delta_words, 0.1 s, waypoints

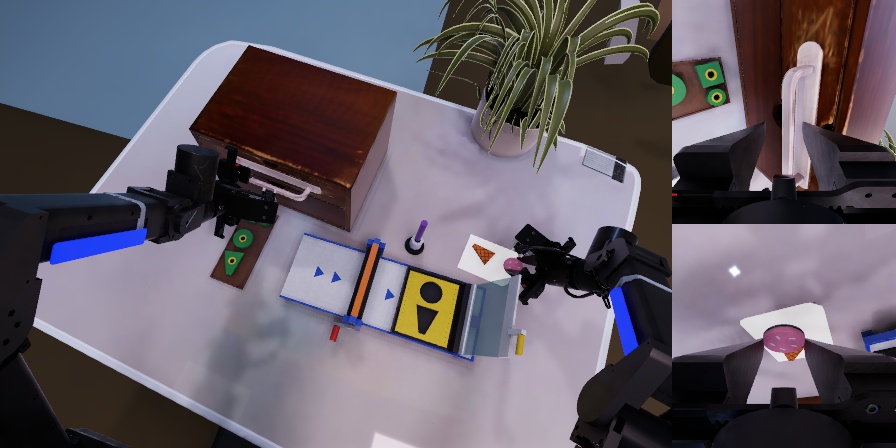R 372 763 220, -35 86 37, -73 -1 -68, 39. L -189 628 350, 28 72 64, 29 -69 66, 38. Camera 803, -2 92 39, 100 2 0

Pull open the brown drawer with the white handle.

R left 19 down 13 away 7 cw 1 tipleft 1 close 10 L left 1 up 2 away 2 tipaway 1 cw 1 close 1
